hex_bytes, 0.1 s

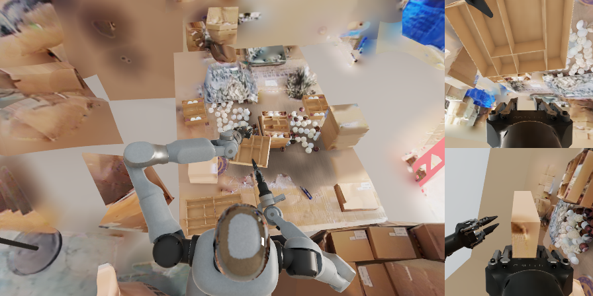R 173 1151 591, -27 -12 96, 25 95 19, 45. L 142 1037 731, 43 56 71, -90 18 40, 33. Camera 1422, 0 86 51, 100 0 0

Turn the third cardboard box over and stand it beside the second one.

800800800800800800FFF8F77CE7C57AC8A67A6AB8
